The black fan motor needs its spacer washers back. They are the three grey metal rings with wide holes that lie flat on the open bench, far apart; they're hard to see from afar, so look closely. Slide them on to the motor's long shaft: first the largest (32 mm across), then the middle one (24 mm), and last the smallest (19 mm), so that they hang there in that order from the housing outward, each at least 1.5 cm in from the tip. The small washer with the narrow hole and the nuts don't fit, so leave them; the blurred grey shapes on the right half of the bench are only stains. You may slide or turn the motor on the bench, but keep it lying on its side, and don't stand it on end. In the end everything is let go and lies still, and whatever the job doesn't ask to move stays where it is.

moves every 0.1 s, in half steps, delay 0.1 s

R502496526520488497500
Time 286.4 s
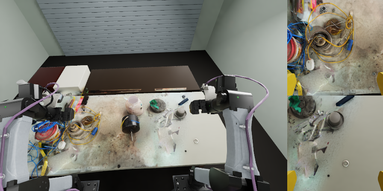C548 R577628349498587549600499506093 L399631341497588547600501504093

R504490552538478495500
R512500557557468490500
R516500555569462485500
R522520536576460475492
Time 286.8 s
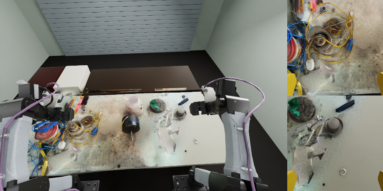C548 R579632352496583555599497511093 L399631341497588547600501504093

R524532528580458467492
R525552512579460461484
R526560504575460455488
R518566495570464451482
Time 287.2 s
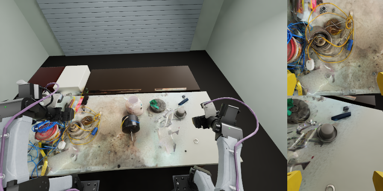C548 R585652350495565576596482521078 L399631341497588547600501504093

R515572487564466446488
R506590478547472459483
R500606472530478474488
R495604480504486500490
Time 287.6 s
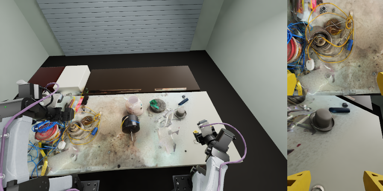C548 R589676342498552586590464524055 L399631341497588547600501504093

R495600488485492521500
R496572500478494529500
R496556502478496529500
R500524504489498517500
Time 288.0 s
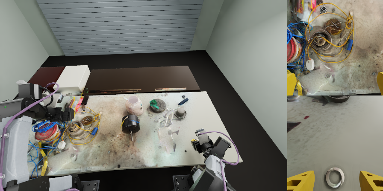C548 R588697337489564576594482529049 L399631341497588547600501504093

R507500511497498508500
R511484515
R509482515506498498500
R507480515508496499500
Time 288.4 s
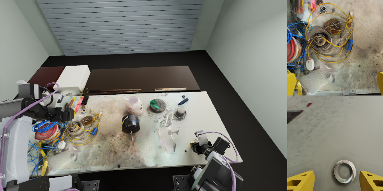C548 R587702336485569571595490529049 L399631341497588547600501504093

R507480515508496499500
R507480515508496499500
R507480515508496499500
R503482512506496498500
R499488508
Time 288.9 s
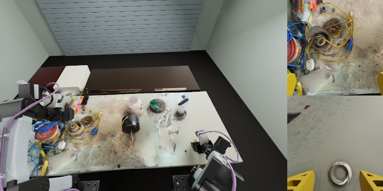C548 R588701337486568572595489529049 L399631341497588547600501504093

R496494504
R496498502
R496500500
hold
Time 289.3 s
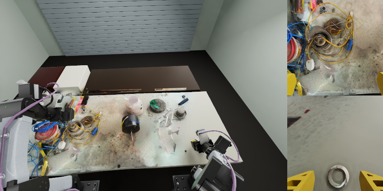C548 R588699338485566573595488530049 L399631341497588547600501504093

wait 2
R502504502
R504508502
R506516504494500506500
R509518509493500508500
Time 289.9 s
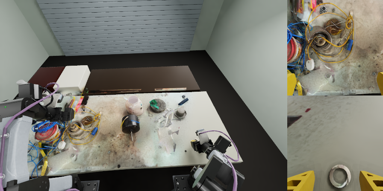C548 R588700338484567572595491530049 L399631341497588547600501504093

R511510511496502504500
R509508509498502504500
R510508507498502504500
R508512505496502506500
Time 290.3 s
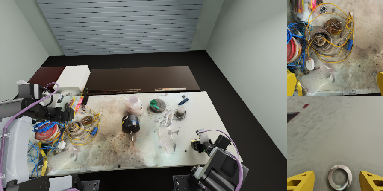C548 R589702339481569569595495531049 L399631341497588547600501504093

R506514504496502504500
R506512502496502504500
R506510502
R506508502498502502500
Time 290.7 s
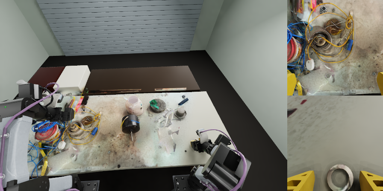C548 R589705339478571567595500531049 L399631341497588547600501504093

R504504502
R504502502
R504502502
R504502500
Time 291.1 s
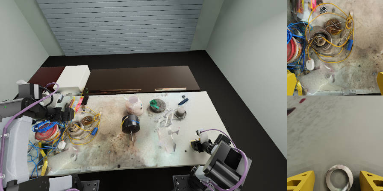C548 R589706339478572566595501531049 L399631341497588547600501504093

R504502500
hold
hold
hold
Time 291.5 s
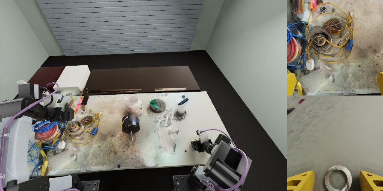C548 R589706339478571566595500531049 L399631341497588547600501504093

hold
R500504498498502502500
R500506498
R500504498496500502479
R500504498496500502479
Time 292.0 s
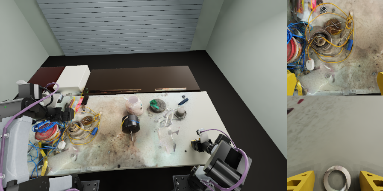C548 R590706340478571567595500531044 L399631341497588547600501504093

R498504496496500502489
R498504496
R496504494
R498504494
R498490496502500496507
R500476496509500489500
R500454498520498473500
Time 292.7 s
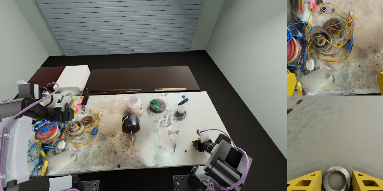C548 R590705340478571567595500531031 L399631341497588547600501504093

R498440500529494460500
R476446500532482448500
R461454507532470438500
R437468516529456434500
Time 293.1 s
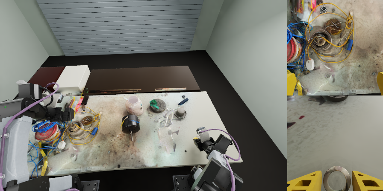C548 R589695341489563577592476533031 L399631341497588547600501504093

R430474523529448430500
R422480525529444432500
R418484522529444434500
R411484518532442436500
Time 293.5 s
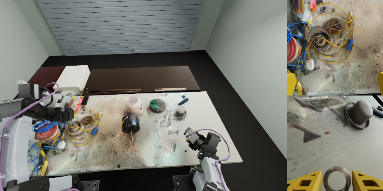C548 R575692343482557580567448553031 L399631341497588547600501504093

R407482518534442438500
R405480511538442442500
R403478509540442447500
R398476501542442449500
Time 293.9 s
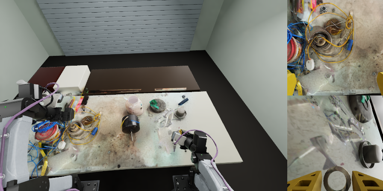C548 R556691344467555577529429564031 L399631341497588547600501504093

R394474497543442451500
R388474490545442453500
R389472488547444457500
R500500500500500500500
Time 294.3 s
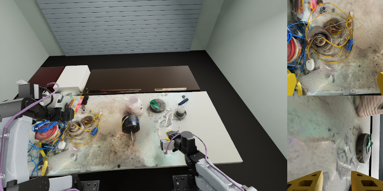C548 R537691339451555568488419557029 L399631341497588547600501504093

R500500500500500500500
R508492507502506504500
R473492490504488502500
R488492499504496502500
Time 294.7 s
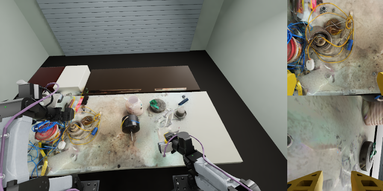C548 R535693338451558565482420557029 L399631341497588547600501504093

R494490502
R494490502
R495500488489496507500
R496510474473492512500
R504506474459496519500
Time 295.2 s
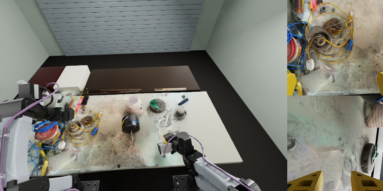C548 R535694337449559562481422559029 L399631341497588547600501504093

R511496479452500525500
R517492487446506530514
R521496487440510534505
R521502489435514536504
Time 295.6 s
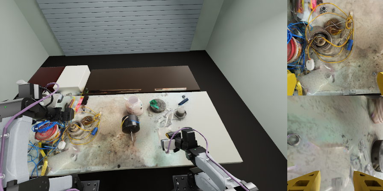C548 R539692338446565553492433574036 L399631341497588547600501504093

R521506491435514536500
R518510495437516538508
R520510501439518538507
R520514503445518536507
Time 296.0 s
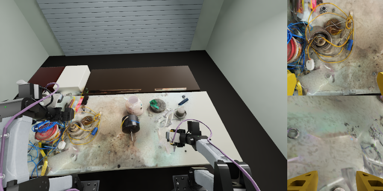C548 R545694341441571539510459591042 L399631341497588547600501504093

R522516506452518533500
R520516501460516529500
R516514499464516528500
R514514499477512518500
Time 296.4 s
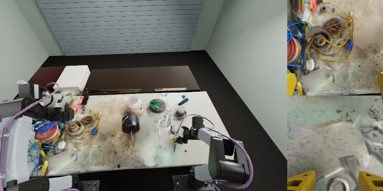C548 R551698345437571530524481595047 L399631341497588547600501504093

R514512501485510511500
R506506496489506507500
R500502496491504507500
R496500496493502508500
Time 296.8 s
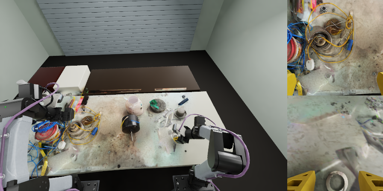C548 R554700346436571529528487595047 L399631341497588547600501504093

R497500492493502508500
R497500492493502508500
R497500492493502508500
R495500492493502508500
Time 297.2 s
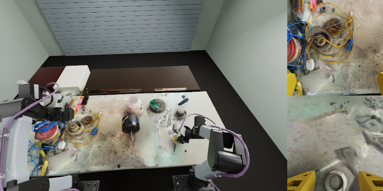C548 R554700346436571529529487595047 L399631341497588547600501504093

R495498492494500506500
R496498494
R498500496
hold
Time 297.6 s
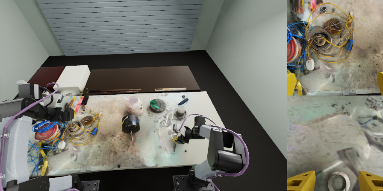C548 R553699346434570528530490595047 L399631341497588547600501504093

hold
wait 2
R504504502500502500500
R508508505498504500500
R512514505494504502500
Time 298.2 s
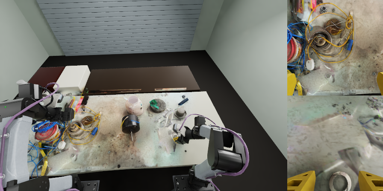C548 R554700345434570527530492595047 L399631341497588547600501504093

R512516507494504502500
R509512509
R506512504496502500500
R504512504496500502500
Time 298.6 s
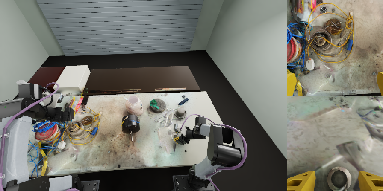C548 R555702346434570526532496595047 L399631341497588547600501504093

R504514504496500502500
R502514504496500502500
R500512502496500500500
R500508504
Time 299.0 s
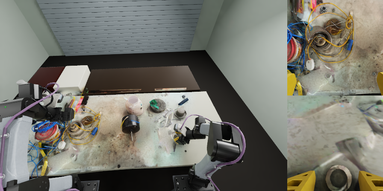C548 R556704346433570524533500594047 L399631341497588547600501504093

R500506504
R500506504
R500504504
R500504504
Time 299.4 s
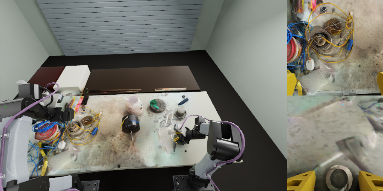C548 R556705346433570523533501594047 L399631341497588547600501504093

R500502504
R500502504
R500502504
R502502504
R502502504
R502502502
hold
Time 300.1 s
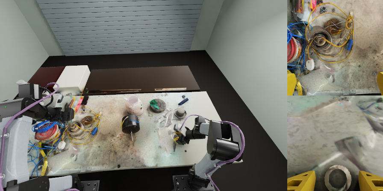C548 R556705346433570523533501594047 L399631341497588547600501504093

hold
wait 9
R500504498496500502500
R500506498
R500506498496500502480
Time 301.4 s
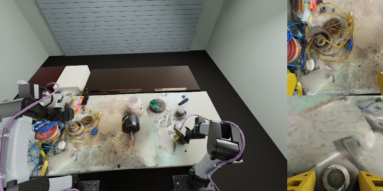C548 R556706347433571524533500594047 L399631341497588547600501504093

R500506500496500500480
R500504498496500500489
R500504498
R500504498
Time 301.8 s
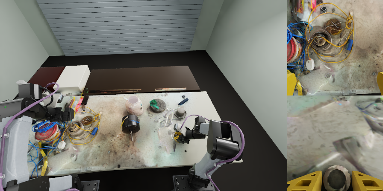C548 R556706347433570524533500594031 L399631341497588547600501504093

R500506496
R500504498496500500507
R500504498
R500504498
R502504496
R502504496
R502504496
R502504496
R502504496
R502490498504500496500
R504476500511500493500
R502454502527496486500
R500434506544492479500
R485428509558482468500
R471432512567472461500
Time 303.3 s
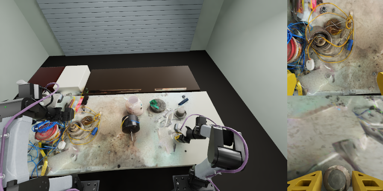C548 R556700346437572531532488594031 L399631341497588547600501504093

R455446511569462457500
R449454515569458455500
R441460514571456457500
R435460514573456459500
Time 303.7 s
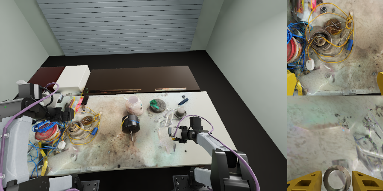C548 R547693345444573539508458590031 L399631341497588547600501504093

R429458511575456463500
R425452513579458465500
R417446512580458469500
R411442510582458474500
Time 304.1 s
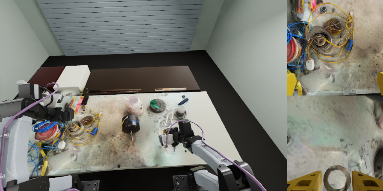C548 R534691341445571544476436573031 L399631341497588547600501504093

R401436505584458480500
R396432499585460484500
R387428488585462488500
R379426480585462492500
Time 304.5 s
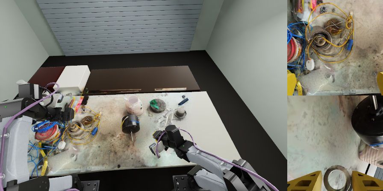C548 R517689336440564548450423540031 L399631341497588547600501504093

R372440461579464495500
R371450447572464497500
R383476456558472496500
R393494475544482495500
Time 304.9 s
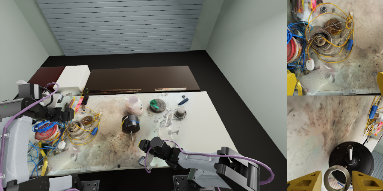C548 R497689323432557546436423501031 L399631341497588547600501504093

R420494521528498498500
R436480552516506505500
R456464557511510513500
R468464550509508513500
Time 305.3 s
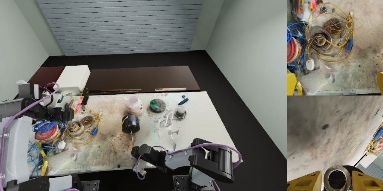C548 R487698321436563545427432492031 L399631341497588547600501504093

R476464532509502513500
R476462524509500515500
R479460521511500515500
R477458516511500515500
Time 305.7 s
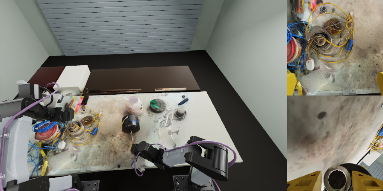C548 R487699324438563547427432495031 L399631341497588547600501504093

R477458516511500515500
R475458516511500515500
R477460516511500515500
R481466515509500511500
